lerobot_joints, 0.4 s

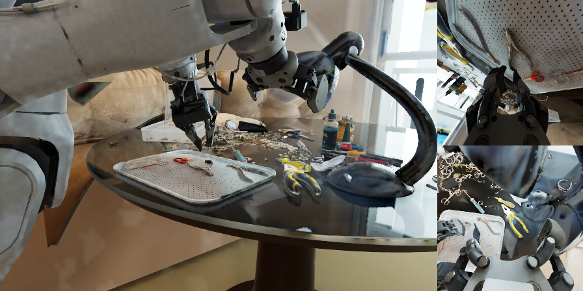R joints -109 -79 124 -133 -51 -30 63, 350 -339 161, 77 23 -59, 28 -96 -2, 121. L joints 7 -102 19 -84 45 -23 -67, 292 -157 57, 29 -14 -95, -69 65 -31, 12. Camera -97 -686 198, 62 76 -21, 78 -63 1
{"right_j1.pos": -108.7, "right_j2.pos": -79.2, "right_j3.pos": 124.2, "right_j4.pos": -133.5, "right_j5.pos": -50.8, "right_j6.pos": -29.6, "right_j7.pos": 62.7, "right_grip.pos": 100, "left_j1.pos": 7.3, "left_j2.pos": -102.2, "left_j3.pos": 18.7, "left_j4.pos": -84.1, "left_j5.pos": 45.2, "left_j6.pos": -23.4, "left_j7.pos": -66.8, "left_grip.pos": 10}

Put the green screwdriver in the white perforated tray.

{"right_j1.pos": -108.7, "right_j2.pos": -79.2, "right_j3.pos": 124.2, "right_j4.pos": -133.5, "right_j5.pos": -50.8, "right_j6.pos": -29.6, "right_j7.pos": 62.7, "right_grip.pos": 100, "left_j1.pos": 5.5, "left_j2.pos": -94.8, "left_j3.pos": 16.0, "left_j4.pos": -81.2, "left_j5.pos": 44.8, "left_j6.pos": -31.2, "left_j7.pos": -57.1, "left_grip.pos": 19}
